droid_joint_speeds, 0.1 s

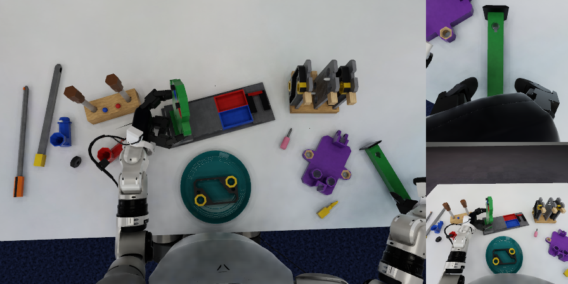R joints 25 -55 -27 2 -11 51 10, 159 -460 41, 36 18 -92, 45 -89 1, 57, tips -15 48 126, -17 115 124, -48 41 56. L joints -8 7 1 5 -6 19 -8, 346 82 94, 25 -97 0, 97 25 1, 89, tips 18 26 124, 17 130 132, 47 35 55. Camera 155 15 692, 20 -1 -98, -3 -100 1

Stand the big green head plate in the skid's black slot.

[-0.06, 0.05, 0.07, 0.08, -0.02, -0.04, -0.06, 0.43, 0.000, 0.000, 0.000, 0.000, 0.000, 0.000, 0.000, 0.000, 0.000, 0.00, 0.00, 0.00, 0.00, 0.00, 0.00, 0.00, 0.00, 0.000, 0.000, 0.000, 0.000, 0.000, 0.000, 0.000, 0.000, 0.000]
